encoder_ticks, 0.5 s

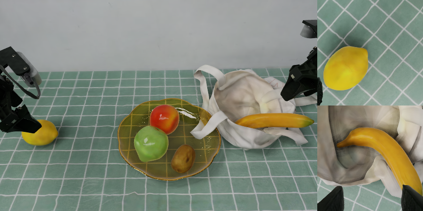R joints -6 104 -87 18 67 -30, 400 -262 169, 18 26 -95, 37 -91 -18, 51. L joints 14 97 -71 -26 58 74, 371 298 151, 26 -28 -92, -76 -65 -2, 88. Camera 1 20 546, 70 1 -72, -1 -100 -2
1976,3235,1054,2250,2812,1707,51,2202,3150,1237,1758,2710,2895,88

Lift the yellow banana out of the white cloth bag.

1893,3221,1078,2293,2804,1443,50,2202,3150,1237,1758,2710,2895,88
